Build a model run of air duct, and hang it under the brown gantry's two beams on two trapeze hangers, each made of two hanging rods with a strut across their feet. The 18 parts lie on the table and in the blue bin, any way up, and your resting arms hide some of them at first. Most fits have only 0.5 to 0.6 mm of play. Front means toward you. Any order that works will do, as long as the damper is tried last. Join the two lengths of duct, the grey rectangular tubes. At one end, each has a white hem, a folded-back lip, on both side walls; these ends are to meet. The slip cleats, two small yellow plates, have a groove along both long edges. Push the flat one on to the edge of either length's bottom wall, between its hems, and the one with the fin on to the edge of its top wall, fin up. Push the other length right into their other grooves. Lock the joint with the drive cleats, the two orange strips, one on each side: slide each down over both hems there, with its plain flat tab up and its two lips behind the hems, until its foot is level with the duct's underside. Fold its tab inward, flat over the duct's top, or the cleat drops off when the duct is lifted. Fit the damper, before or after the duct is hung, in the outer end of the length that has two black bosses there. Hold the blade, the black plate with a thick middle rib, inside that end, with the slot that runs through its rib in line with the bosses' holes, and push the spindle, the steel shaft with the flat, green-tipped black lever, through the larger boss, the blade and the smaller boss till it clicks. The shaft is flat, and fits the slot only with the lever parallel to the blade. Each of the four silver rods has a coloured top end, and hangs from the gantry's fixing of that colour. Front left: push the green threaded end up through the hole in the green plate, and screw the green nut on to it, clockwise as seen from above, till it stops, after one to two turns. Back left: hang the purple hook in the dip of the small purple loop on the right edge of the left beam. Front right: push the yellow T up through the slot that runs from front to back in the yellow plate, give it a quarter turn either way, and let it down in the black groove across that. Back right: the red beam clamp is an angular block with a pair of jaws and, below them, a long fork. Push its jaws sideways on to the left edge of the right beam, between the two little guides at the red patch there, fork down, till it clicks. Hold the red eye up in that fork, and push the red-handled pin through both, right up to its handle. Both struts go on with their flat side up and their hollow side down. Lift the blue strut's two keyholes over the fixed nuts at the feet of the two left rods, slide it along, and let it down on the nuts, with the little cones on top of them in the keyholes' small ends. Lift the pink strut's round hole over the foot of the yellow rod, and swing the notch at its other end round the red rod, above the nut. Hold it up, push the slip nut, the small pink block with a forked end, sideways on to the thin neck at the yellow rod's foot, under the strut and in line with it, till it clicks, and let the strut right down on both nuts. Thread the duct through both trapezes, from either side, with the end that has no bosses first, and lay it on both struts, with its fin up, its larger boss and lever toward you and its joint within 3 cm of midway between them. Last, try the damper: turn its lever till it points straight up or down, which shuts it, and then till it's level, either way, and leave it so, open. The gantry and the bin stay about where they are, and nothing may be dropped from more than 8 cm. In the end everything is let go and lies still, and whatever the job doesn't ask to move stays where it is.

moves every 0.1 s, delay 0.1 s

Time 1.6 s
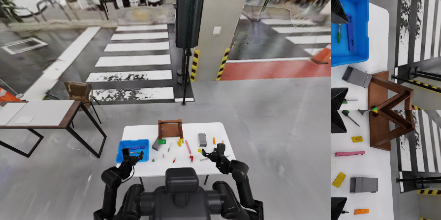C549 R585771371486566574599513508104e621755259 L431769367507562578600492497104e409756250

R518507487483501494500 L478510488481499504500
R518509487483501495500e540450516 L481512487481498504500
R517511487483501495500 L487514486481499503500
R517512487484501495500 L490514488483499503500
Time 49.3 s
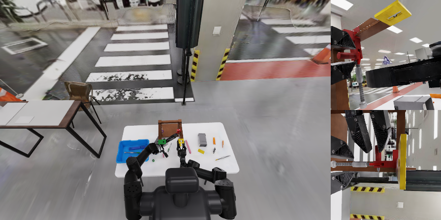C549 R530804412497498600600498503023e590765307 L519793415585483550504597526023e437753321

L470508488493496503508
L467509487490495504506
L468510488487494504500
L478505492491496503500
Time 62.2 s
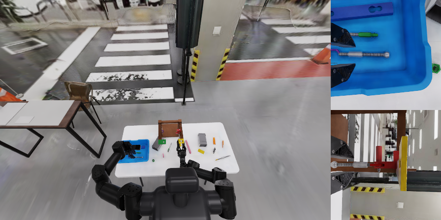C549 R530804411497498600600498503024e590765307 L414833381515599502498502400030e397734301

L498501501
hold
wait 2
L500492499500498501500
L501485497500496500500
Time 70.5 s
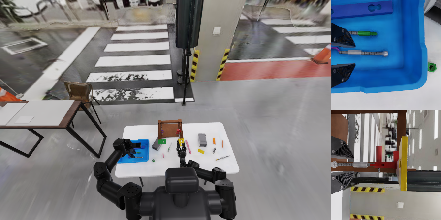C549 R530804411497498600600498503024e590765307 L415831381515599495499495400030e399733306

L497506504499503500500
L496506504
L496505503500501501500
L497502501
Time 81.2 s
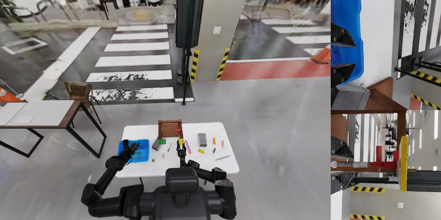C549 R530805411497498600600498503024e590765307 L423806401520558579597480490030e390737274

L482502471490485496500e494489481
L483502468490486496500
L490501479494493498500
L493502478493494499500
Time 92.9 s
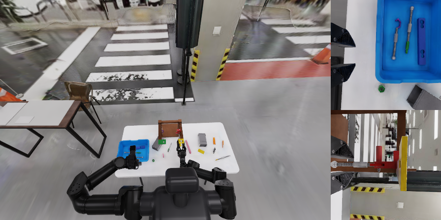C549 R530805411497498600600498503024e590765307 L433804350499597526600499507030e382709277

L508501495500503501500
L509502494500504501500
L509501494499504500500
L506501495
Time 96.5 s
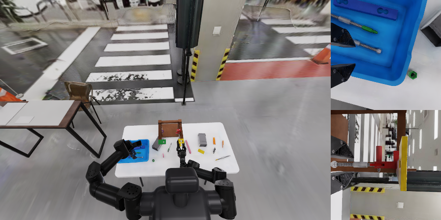C549 R530805411497498600600498503024e590765307 L420823376516599499525495403030e393725301

L488518512499514501500
L490513507499510501500
L491511506499507501500
L493510506499507501500
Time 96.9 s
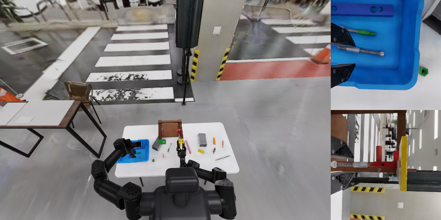C549 R530805411497498600600498503024e590765307 L417828380516599496508494401030e396728306

L494510505499507501500
L494508504499505501500
L495507503499504501500
L495507503499504501500
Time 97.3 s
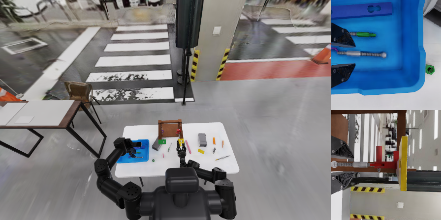C549 R530805411497498600600498503024e590765307 L416831382515599493501493400030e399729309

L495507503499505501500
L495506502500504500500
L496503501
L496502500
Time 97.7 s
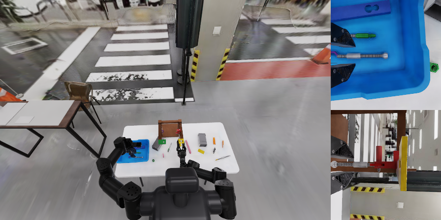C549 R530805411497498600600498503024e590765307 L415833383514599492495493400030e402731311

L498502499
L498502499
L499501499
L499501499
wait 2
L498495496500498501500
L496488494500497501500
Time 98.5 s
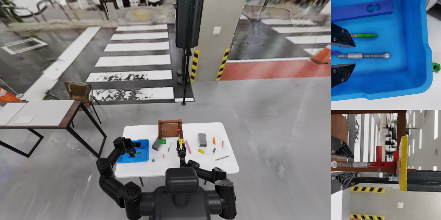C549 R530805411497498600600498503024e590765307 L414833383514599492495493400030e401730310

L493476487500493501500
L491466483500490501500
L489459478500487502500
L489458475501486502500
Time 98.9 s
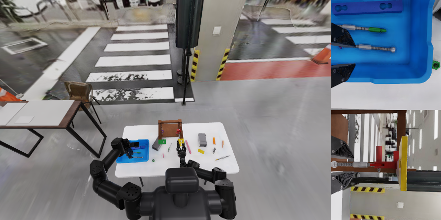C549 R530805411497498600600498503024e590765307 L409821375512599493511492401030e393723301

L488460472501485502500
L487462471501484502500
L487467471501484502500
L485471471501484503500
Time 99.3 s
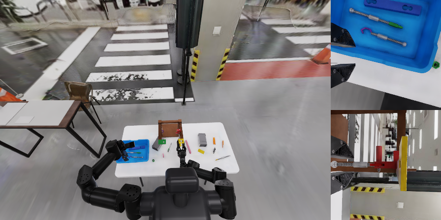C549 R530805411497498600600498503024e590765307 L403807363509599496535493406030e385713288

L486478470500484503500
L486482471501484503500
L491489482501490502500
L490493480500489502500
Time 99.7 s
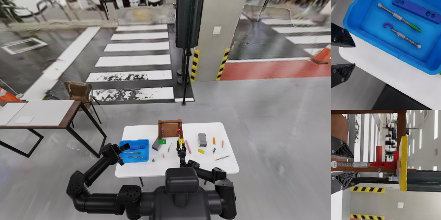C549 R530805411497498600600498503024e590765307 L397800352506600499554496416030e382706278

L487495474500485502500
L482498469500483503500
L485502473500485502500
L490502481500490502500
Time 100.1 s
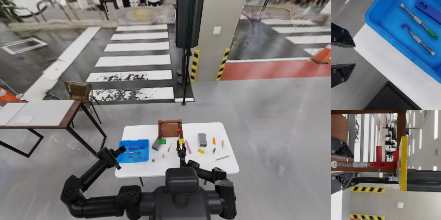C549 R530805411497498600600498503024e590765307 L392800343503600500569497428030e382702272

L492503485500492502500
L494505486500493501500
L493506487500494501500
L494504490500495501500
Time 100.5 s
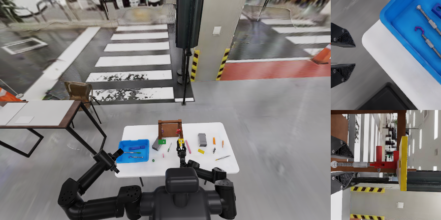C549 R530805411497498600600498503024e590765307 L389802336501600500577499436030e382700268

L496503492500495500500
L497501495500497500500
L496502495500497500500
L496503495500497501500
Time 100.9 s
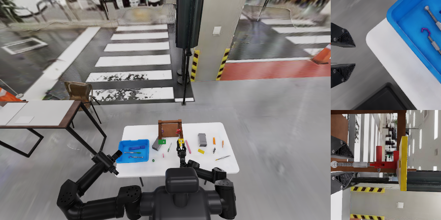C549 R530805411497498600600498503024e590765307 L388803333500600500581500441030e382699267

L496504494500497501500
L497503495500497500500
L498502496
L498500499
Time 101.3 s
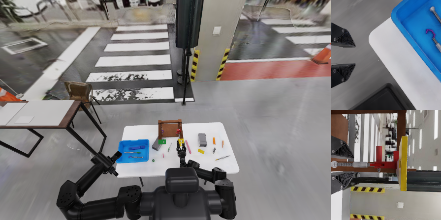C549 R530805411497498600600498503024e590765307 L387805331500600500583500444030e382699266

hold
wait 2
L502496504500502500500
L504492509500504499500
L511489519500510498500
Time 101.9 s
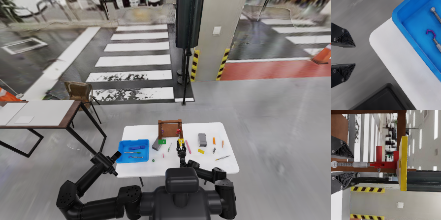C549 R530805411497498600600498503024e590765307 L387803333500600500581500442030e382700267

L515487525500514498500
L520489530500517497500
L520493531500517497500
L519499532500517497500
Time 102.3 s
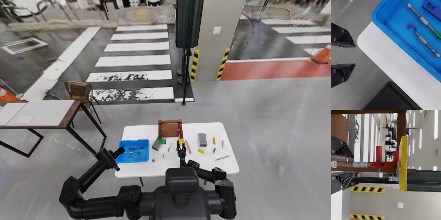C549 R530805411497498600600498503024e590765307 L393799344503600499566497425030e382703273

L518503532500517497500
L517509530500517496500
L516513530499517497500
L509510518499510498500
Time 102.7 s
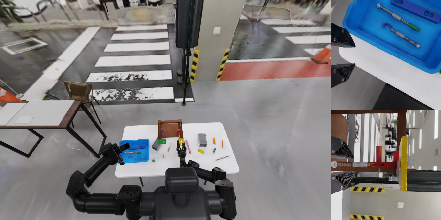C549 R530805411497498600600498503024e590765307 L399801357507600497545494411030e383709281

L511513517500509498500
L511518522500512498500
L513518518499511498500
L509519517499509498500
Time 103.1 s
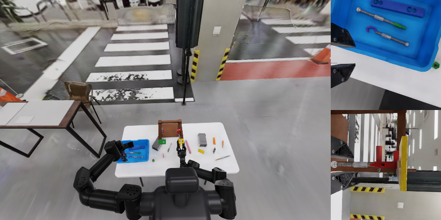C549 R530805411497498600600498503024e590765307 L404806364509599496532493406030e385714288

L510523520499511498500
L511523519499511498500
L509524518500510499500
L509526520500510499500
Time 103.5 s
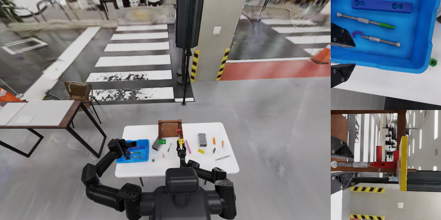C549 R530805411497498600600498503024e590765307 L408816372511599494515492401030e390721298

L510527518499509498500
L507523514499507498500
L503519511500506499500
L503516509500505500500
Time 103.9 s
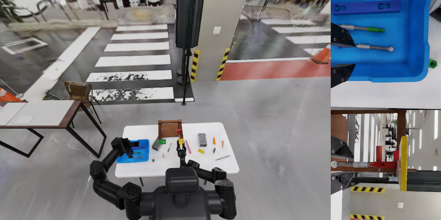C549 R530805411497498600600498503024e590765307 L412826378513599492503491400030e396727305

L503512508500503500500
L503510507500503500500e509511506
L501507505e507509504
L503506503500501499500
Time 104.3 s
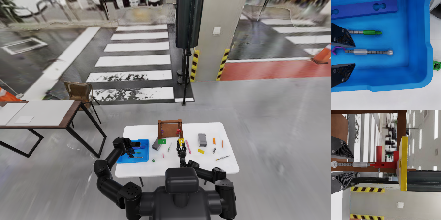C549 R530805411497498600600498503024e590765307 L412830381512599491499491400030e399730308

L502506504
L503507504500502499500
L503507504
L501506503500502500500
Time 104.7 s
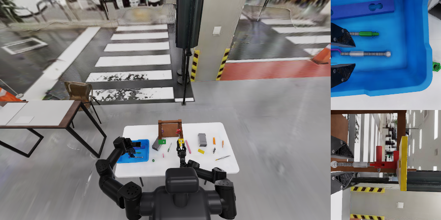C549 R530805411497498600600498503024e590765307 L413833382513599491496491400030e402732310

L501503502
hold
hold
hold
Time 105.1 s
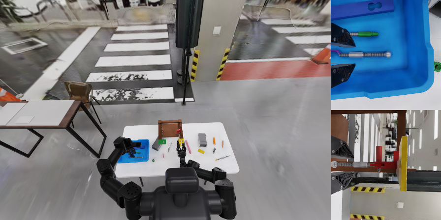C549 R530805411497498600600498503024e590765307 L413833382513599491495491401030e402733310

L499494498500498500500
L497488495500496501500
L493475487500493501500
L493467481501490501500
L490461477501487502500
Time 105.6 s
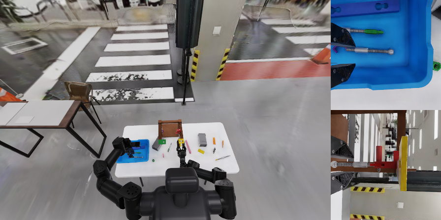C549 R530805411497498600600498503024e590765307 L410825378512599492507491401030e396728304

L491460474501487502500
L489461471501485502500
L487464469501484502500
L487469468500484502500
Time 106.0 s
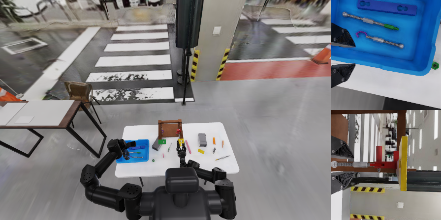C549 R530805411497498600600498503024e590765307 L405811368510599495526493404030e388719292

L486472469500484503500
L486479470500484503500
L486483470501484503500
L491491480500490502500
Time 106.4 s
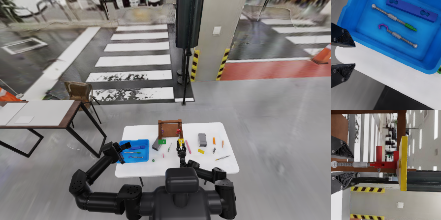C549 R530805411497498600600498503024e590765307 L398801354507600498552495415030e383708280

L490494480500490502500
L488496473500486502500
L483498468500484503500
L486502472500485503500
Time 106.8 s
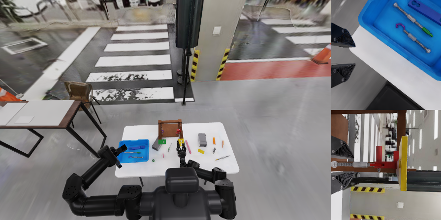C549 R530805411497498600600498503024e590765307 L394799346504600499565497424030e382703274

L490503479500490502500
L493504484500492501500
L494506486500493501500
L493506487500494501500
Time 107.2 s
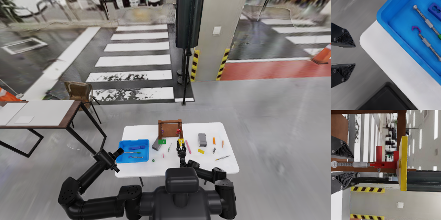C549 R530805411497498600600498503024e590765307 L389801337501600500577499436030e382699269

L494505489500495501500
L496503491500495501500
L498502494500497500500
L497502495500498500500
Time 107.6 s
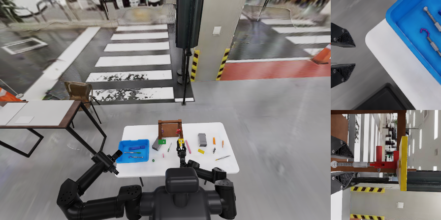C549 R530805411497498600600498503024e590765307 L388803334500600501580500440030e382698267

L497503495500497500500
L497504494499497501500
L496504494500497501500
L499503496
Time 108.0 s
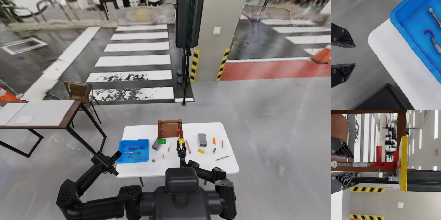C549 R530805411497498600600498503024e590765307 L387804332500600501582501443030e382698267

L499501497
hold
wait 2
L502496504499502499500
L505493509499505499500
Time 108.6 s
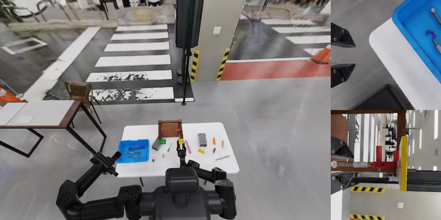C549 R530805411497498600600498503024e590765307 L387804332500600500582500443030e382698267

L510489519500510499500
L514487524500513498500
L519489529500516496500
L519493532499518496500
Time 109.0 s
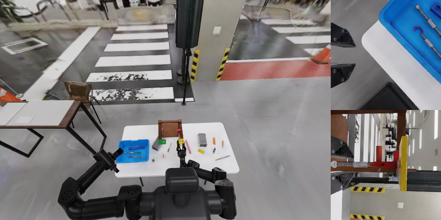C549 R530805411497498600600498503024e590765307 L390800339502600499573498432030e382700270

L518499532499518497500
L519503532500517497500
L518509530499516497500
L517513530499516497500
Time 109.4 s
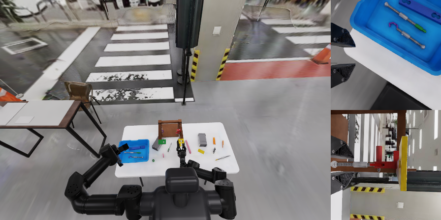C549 R530805411497498600600498503024e590765307 L397800352506600497553495415030e383707279

L511510518499510497500
L509513517499509498500
L510517523500512498500
L513517519499511498500
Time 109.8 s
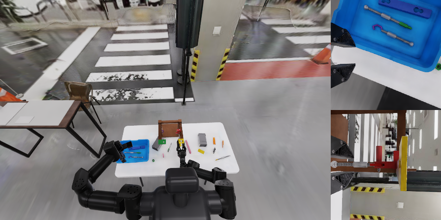C549 R530805411497498600600498503024e590765307 L402805362509599495537492407030e385714286

L508518518499509498500
L511522521500511498500
L510523519499511498500
L510524518499510498500
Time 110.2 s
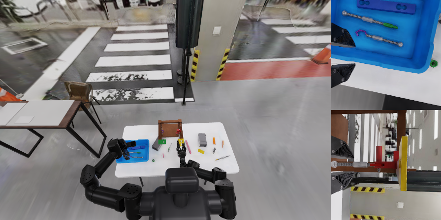C549 R530805411497498600600498503024e590765307 L408814371511599492519490402030e390722296

L509527520499510498500
L509527518499510499500e519523520
L506523514499507499500e517520516
L505520510500505498500
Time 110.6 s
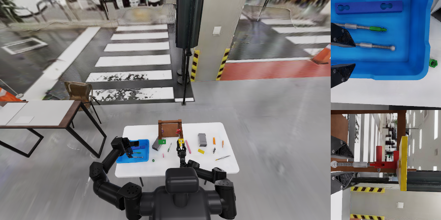C549 R530805411497498600600498503024e590765307 L412824378512599490505489401030e396729304

L503516508500504499500
L503513506499503500500
L503510506500503500500
L502507505
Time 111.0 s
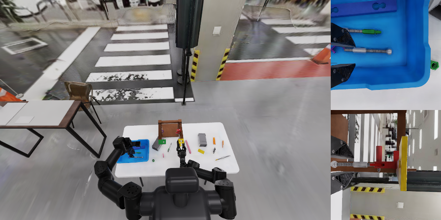C549 R530805411497498600600498503024e590765307 L413829381513599489500489401030e400733308

L501506503500502500500
L502507503
L501507504500502500500
L501507504
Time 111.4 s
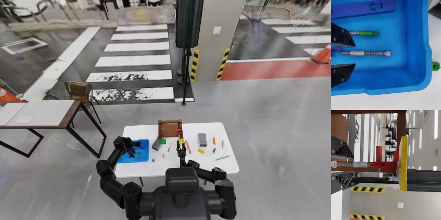C549 R530805411497498600600498503024e590765307 L413831382513599489497490401030e402734310

L501506503500502500500
L501503501
hold
hold
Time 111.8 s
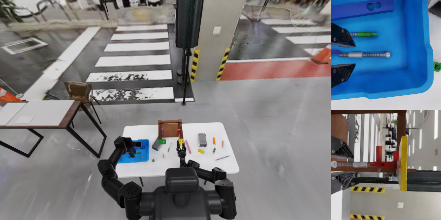C549 R530805411497498600600498503024e590765307 L414833383513599489495489401030e404735311

hold
L501503500
L501505500502500500500
L501510498504500499500
L500513495505500499500
L501515495505500499500
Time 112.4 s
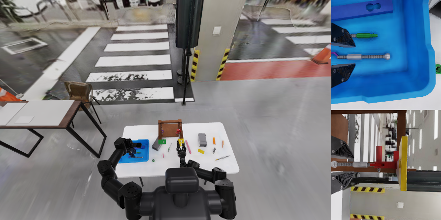C549 R530805411497498600600498503024e590765307 L414837383513599494495495400030e403736309

L502513496504500499500
L501509497
L501507498
L501507500
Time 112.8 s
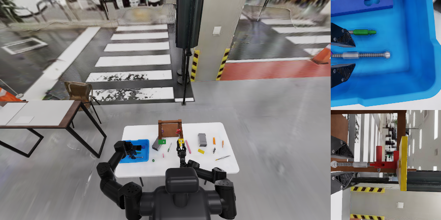C549 R530805411497498600600498503024e590765307 L414841382514599498495499400030e402737307

L501508499
L500508499
L500508498
L501507499
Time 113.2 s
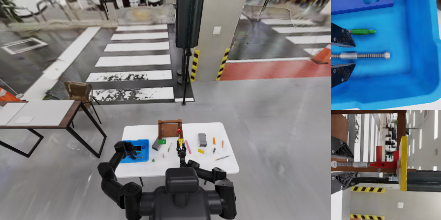C549 R530805411497498600600498503024e590765307 L414843382514599498495499400030e403738308

L501505499500500500470
L500502499500500500470
L500501499500500500479
L500501499500500500488
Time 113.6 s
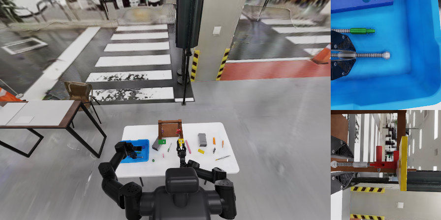C549 R530805411497498600600498503024e590765307 L415844382514599498495499400013e404739308

L500501499500500500488
L500501499500500500488
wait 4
L500496499
L500492499
L500482500
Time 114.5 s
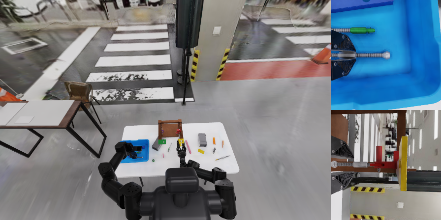C549 R530805411497498600600498503024e590765307 L414843381514599498495499400013e403738307

L501475501501500500490
L503470504504503503490
L505470504506506505490
L510472505509509508490
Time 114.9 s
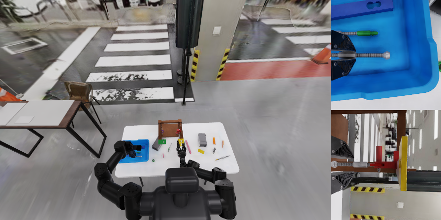C549 R530805411497498600600498503024e590765307 L414835382510599501493501400013e398734304

L511474505511511510490
L517476503512512509490
L517477503512512510490
L518478502511512510490
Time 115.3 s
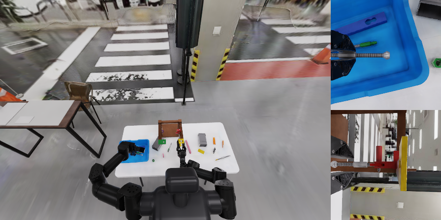C549 R530805411497498600600498503024e590765307 L418823384495598518475516405013e393729298

L521479502511512510490
L520479503511511510490
L522481502511511510490
L522481502511511510490
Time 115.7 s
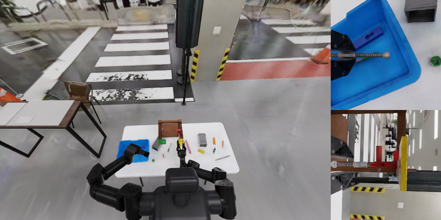C549 R530805411497498600600498503024e590765307 L424816386485593533459525412013e392727296

L524483501511511510490
L525484501511511510490
L528485500510512510490
L529486501511512510490
